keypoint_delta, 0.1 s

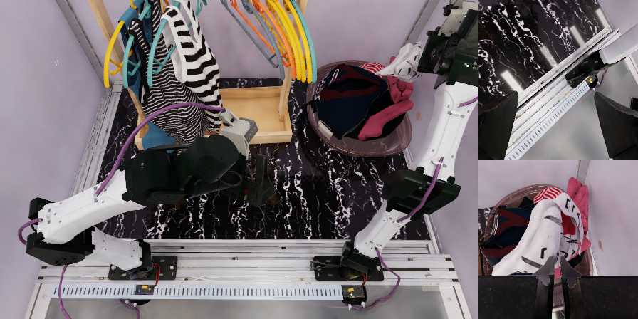R 473 553 631, 16 45 88, 98 0 -18, 9. L 29 600 293, 70 56 46, 71 -42 -56, 88. Camera 950, -1 86 51, 100 1 0

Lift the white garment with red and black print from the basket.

R499496497510499500491499503 L501500501488506510515490491
